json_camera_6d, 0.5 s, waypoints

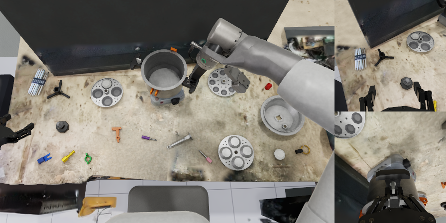R 78 -105 779, -23 23 95, -41 86 -31, 14. L -443 31 712, 28 -52 81, 94 34 -11, 72. Camera 849, 0 -34 -94
{"right": {"position": [0.078, -0.105, 0.779], "rotation": [0.883, 0.459, 0.099, -0.411, 0.858, -0.309], "gripper": 0.014}, "left": {"position": [-0.443, 0.031, 0.712], "rotation": [0.215, -0.786, -0.579, 0.936, 0.335, -0.107], "gripper": 0.072}}

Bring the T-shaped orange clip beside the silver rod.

{"right": {"position": [0.082, -0.111, 0.761], "rotation": [0.883, 0.459, 0.101, -0.411, 0.858, -0.308], "gripper": 0.014}, "left": {"position": [-0.443, 0.031, 0.712], "rotation": [0.215, -0.786, -0.579, 0.936, 0.335, -0.107], "gripper": 0.072}}
